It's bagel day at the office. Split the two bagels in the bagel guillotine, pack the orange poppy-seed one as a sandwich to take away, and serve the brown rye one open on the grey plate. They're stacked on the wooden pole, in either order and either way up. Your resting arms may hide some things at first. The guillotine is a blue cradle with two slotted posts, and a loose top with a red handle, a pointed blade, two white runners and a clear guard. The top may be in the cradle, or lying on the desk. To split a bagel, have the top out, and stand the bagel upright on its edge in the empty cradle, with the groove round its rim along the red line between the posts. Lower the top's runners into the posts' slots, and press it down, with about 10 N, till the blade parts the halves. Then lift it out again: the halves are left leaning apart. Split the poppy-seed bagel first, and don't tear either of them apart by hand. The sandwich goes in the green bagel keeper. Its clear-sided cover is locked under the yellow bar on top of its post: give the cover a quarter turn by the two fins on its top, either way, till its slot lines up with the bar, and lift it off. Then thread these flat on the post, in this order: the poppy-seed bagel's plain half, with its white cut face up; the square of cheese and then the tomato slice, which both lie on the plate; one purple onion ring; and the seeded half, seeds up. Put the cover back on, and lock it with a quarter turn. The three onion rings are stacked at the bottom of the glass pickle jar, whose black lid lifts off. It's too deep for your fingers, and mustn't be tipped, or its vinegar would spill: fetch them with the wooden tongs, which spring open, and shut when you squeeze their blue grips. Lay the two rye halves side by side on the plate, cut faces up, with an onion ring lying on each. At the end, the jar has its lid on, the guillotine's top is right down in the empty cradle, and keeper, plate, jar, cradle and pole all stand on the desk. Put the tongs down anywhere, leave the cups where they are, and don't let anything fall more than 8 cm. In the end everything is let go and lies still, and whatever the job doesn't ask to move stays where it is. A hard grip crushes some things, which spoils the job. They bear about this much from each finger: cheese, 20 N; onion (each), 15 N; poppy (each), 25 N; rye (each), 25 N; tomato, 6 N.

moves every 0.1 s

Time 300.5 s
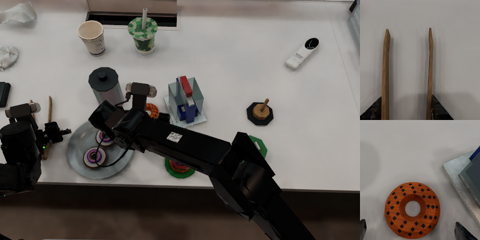C562 R480681351512570570599499484081 L406686344477556580596500527047

R502510510 L500500500500500500514
R501514513 L502495492500500500507
R500513513 L504491486
R497509510 L504490485
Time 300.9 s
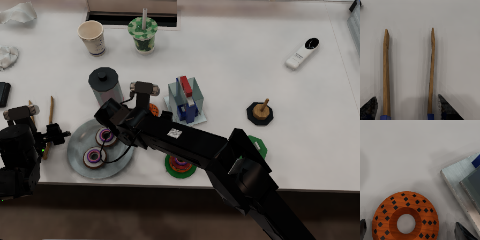C562 R482685355514570570598498483081 L406684341477555580596501527057

R496504506 L503493487
R495502502500498502500 L502494489
R495501500 L502495491
R496501500 L502497492
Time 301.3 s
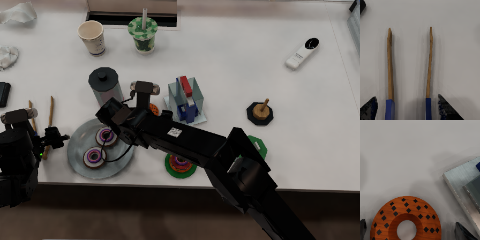C562 R482686356513570570599498483081 L407681337477555580596501527057

R496500500 L502498492
R496500500 L502497492
R497499500 L502496493
R498499500 L501498494
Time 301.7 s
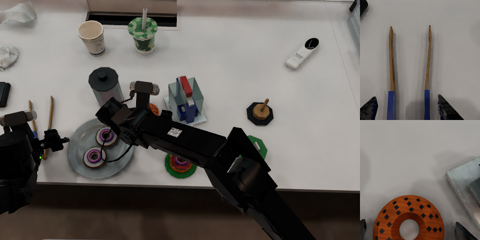C562 R481686356512570570599499484081 L408680335477555580596501527057

L500500497
hold
hold
hold
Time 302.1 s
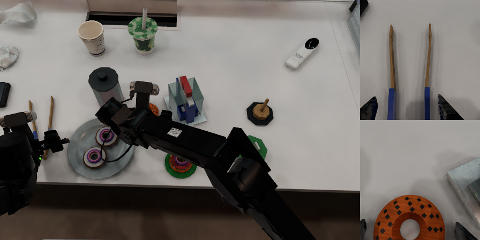C562 R481686356512570570599499484081 L408680335477555580596501527057

R500499500500500501478
R500499500500500501478
R500500500500500500487
hold
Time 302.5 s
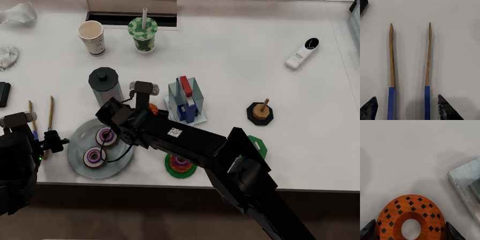C562 R481686356511571570599500485063 L408680334477556580596501527057

R501492500
R501484500
R506471491500500500507
R512463482
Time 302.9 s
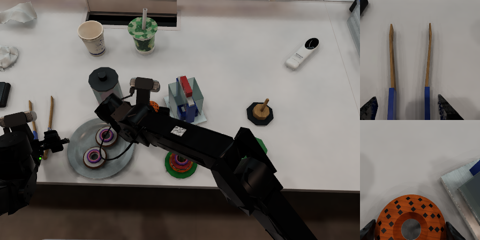C562 R482679354511571570599500485063 L408680334477556580596501527057

R519464468
R524469460
R524478461
R522484467
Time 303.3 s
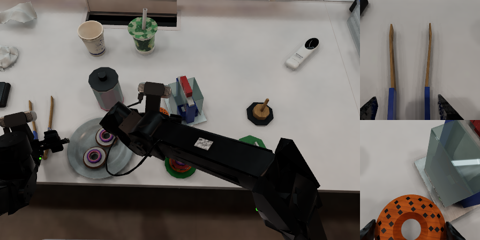C562 R490668341509571570599501486063 L408680334477556580596501527057

R521488469
R514493481
R514494481
R519496476
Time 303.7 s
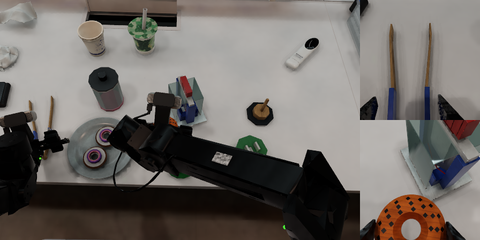C562 R496665332510571569599500486063 L408680334477556580596501527057

R520494472
R514495480
R512502485
R512507487
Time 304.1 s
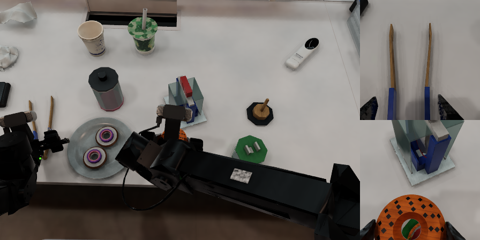C562 R500663324510571570599501486063 L408680334477556580596501527057

R510508488
R507506491
R506504493
R505503494
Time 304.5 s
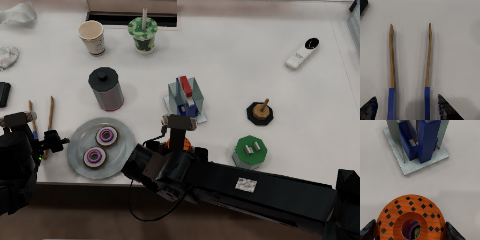C562 R504666320510571569599500486063 L408680334477556580596501527057

R505503495
R505504495
R505504495
R505503497
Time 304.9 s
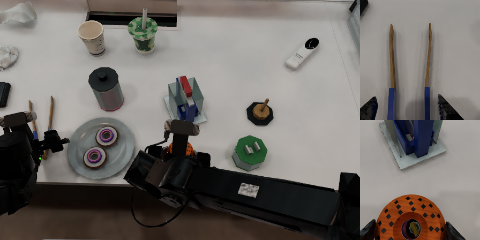C562 R505667318510571569599500486063 L408680335477556580596501527057

R503501499
R502500501
R502500501
hold
R502500501
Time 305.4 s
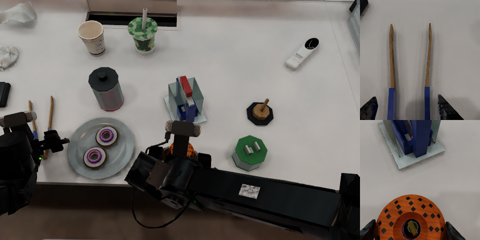C562 R505667317510571570599500485063 L408680335477556580596501527057

hold
hold
hold
hold
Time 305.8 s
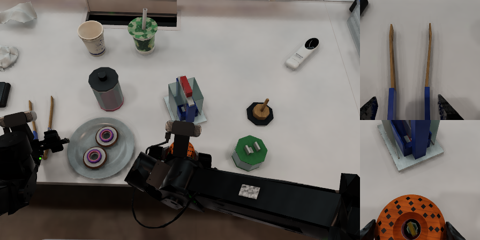C562 R505667318511570570599500485063 L408680335477556580596501527057

R501503500
R501504499
R500509500
R499512500
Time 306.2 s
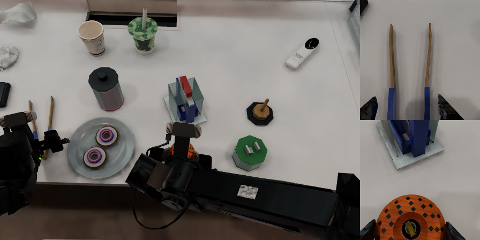C562 R506669317511570570599500485063 L408680335477556580596500527057

R499510500
R499508500
R499508500
R499509500
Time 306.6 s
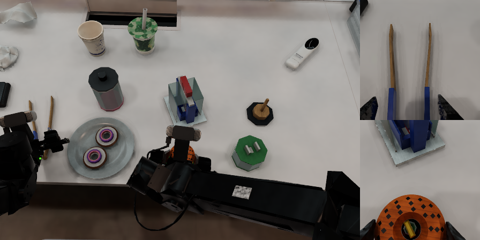C562 R506672317511570570599500485063 L408680335477556580596500527057

R499509501
R499509501
R500509501
R500505500
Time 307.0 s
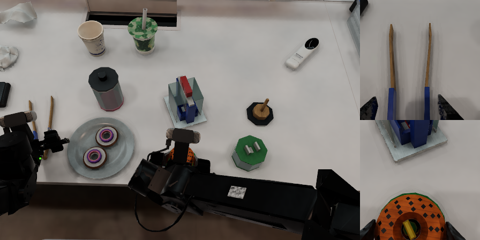C562 R506675317511570570599500485063 L408680335477556580596500527057

R500503501
R499501501
hold
hold
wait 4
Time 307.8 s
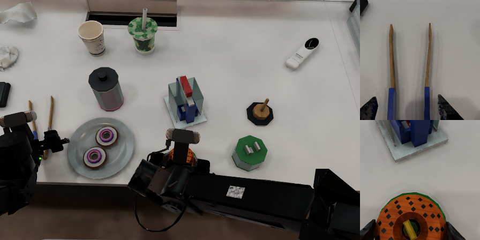C562 R506676317511570570599500485063 L408680335477556580596500527057

R500500500501500500517
R500500500501500500517
R501500500501500500511
hold
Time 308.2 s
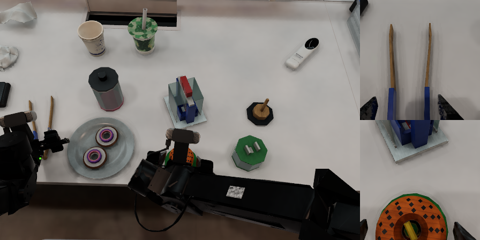C562 R506676317511570571599500484079 L408680335477556580596500527057

hold
hold
hold
R499494494
R498488488
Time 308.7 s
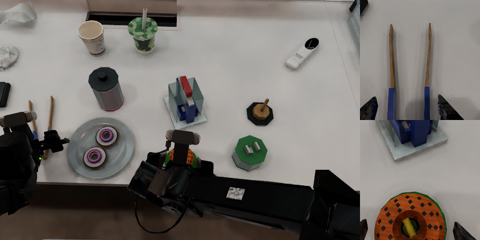C562 R505675316511569571599500485079 L408680335477556580596500527057

R502478481495498500500
R508471479491495499500
R520473485486492499500
R529480493483490498500
